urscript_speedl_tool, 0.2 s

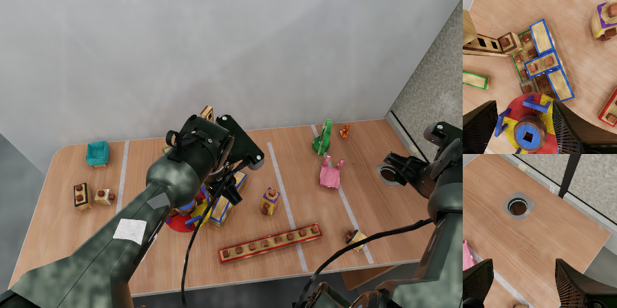R 376 460 264, 36 85 39, 74 1 -68, 56. L -42 485 302, -3 94 34, 63 28 -72, 51. Camera 657, 0 80 60, 100 0 0

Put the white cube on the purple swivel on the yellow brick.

speedl(in_tool([0.000, 0.000, 0.000, 0.00, 0.00, 0.00]), a=5) # right
rq_move(111) # right
speedl(in_tool([-0.197, -0.160, 0.034, 0.17, -0.55, 0.66]), a=5) # left
rq_move(120) # left
